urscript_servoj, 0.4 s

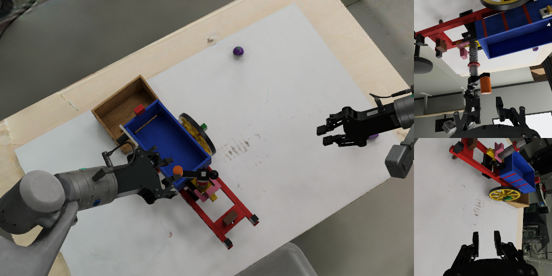R joints 55 96 -94 -101 -7 -46 9, 317 -289 170, 34 75 -57, 67 24 71, 23. L joints -101 46 112 -101 118 -16 44, 390 22 265, -3 -70 -71, 99 -10 5, 24. Camera 189 64 1038, 27 -16 -95, -51 -86 0
servoj([0.9581, 1.6742, -1.6420, -1.7704, -0.1146, -0.8017, 0.1488]) # right
rq_move(170) # right
servoj([-1.7594, 0.7994, 1.9607, -1.7631, 2.0617, -0.2812, 0.7631]) # left
rq_move(167) # left

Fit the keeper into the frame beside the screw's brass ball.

servoj([0.9189, 1.6563, -1.6599, -1.6327, 0.1040, -0.8609, 0.3088]) # right
rq_move(166) # right
servoj([-1.7610, 0.7998, 1.9603, -1.7631, 2.0614, -0.2816, 0.7637]) # left
rq_move(170) # left
